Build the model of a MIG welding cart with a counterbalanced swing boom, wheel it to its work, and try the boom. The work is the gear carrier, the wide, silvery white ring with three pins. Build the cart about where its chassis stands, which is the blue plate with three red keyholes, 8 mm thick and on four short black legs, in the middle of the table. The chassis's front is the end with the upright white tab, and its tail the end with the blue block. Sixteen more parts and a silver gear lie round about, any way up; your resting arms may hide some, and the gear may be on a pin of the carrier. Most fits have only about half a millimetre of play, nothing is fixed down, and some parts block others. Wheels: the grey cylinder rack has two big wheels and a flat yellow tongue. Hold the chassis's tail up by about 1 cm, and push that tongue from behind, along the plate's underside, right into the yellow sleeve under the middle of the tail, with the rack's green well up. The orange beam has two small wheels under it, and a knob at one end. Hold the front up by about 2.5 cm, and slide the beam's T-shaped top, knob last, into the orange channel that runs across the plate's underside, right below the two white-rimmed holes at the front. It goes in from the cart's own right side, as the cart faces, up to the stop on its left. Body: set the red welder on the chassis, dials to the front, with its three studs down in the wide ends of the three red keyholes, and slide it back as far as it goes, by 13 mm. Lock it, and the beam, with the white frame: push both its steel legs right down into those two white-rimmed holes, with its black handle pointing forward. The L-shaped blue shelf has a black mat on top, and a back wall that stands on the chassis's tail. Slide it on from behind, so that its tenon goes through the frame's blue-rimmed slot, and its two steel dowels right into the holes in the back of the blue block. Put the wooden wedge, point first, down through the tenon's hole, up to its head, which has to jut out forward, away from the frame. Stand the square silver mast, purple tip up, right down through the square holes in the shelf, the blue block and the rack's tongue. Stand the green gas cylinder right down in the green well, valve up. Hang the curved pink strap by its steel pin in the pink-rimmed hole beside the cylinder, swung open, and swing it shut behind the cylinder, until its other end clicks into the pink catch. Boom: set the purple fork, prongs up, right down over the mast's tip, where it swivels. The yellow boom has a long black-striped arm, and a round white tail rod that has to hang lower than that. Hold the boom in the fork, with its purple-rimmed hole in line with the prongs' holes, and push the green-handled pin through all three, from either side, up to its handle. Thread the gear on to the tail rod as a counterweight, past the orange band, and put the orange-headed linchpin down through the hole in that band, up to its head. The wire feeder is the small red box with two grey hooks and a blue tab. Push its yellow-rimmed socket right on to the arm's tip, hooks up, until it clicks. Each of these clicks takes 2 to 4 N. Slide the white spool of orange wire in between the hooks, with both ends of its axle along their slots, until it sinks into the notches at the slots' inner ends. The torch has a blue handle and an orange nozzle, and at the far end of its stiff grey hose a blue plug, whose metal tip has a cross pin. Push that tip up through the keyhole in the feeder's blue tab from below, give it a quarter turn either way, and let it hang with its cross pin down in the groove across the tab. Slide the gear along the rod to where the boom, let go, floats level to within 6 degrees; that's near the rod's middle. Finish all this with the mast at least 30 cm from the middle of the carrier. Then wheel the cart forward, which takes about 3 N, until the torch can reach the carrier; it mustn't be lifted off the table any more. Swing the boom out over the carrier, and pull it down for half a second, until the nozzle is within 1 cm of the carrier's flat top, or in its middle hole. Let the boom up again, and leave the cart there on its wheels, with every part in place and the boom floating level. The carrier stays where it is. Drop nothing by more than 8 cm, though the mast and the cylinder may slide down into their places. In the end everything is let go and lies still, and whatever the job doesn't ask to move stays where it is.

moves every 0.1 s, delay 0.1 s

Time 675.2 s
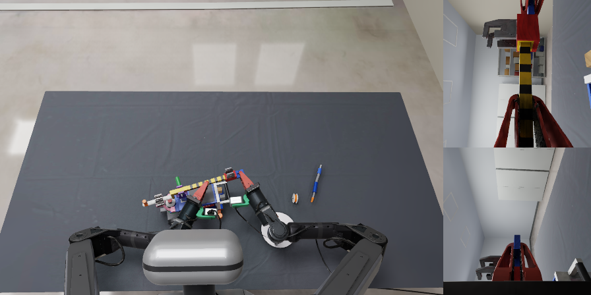C563 R521748352450502587504600500008 L492745341547499588503600500012

R491498494500495501525 L502499499
R490499494500495501525
R495499497500498501519
L498501501
